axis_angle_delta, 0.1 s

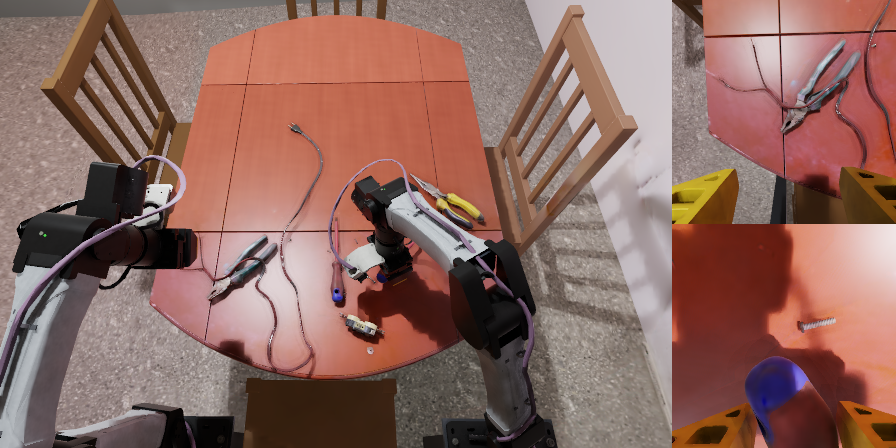R 335 -112 43, -14 -6 -99, 87 46 -15, 40. L 283 281 264, 40 0 -92, 0 -100 0, 52. Camera -8 -20 876, 48 3 -88, 1 -100 -3

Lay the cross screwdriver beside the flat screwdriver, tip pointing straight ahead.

right position: -2.4 0.0 1.5; rotation: -0.01 0.10 0.99 14.6; gripper: 3.3
left position: 0.0 0.0 0.0; gripper: 5.3
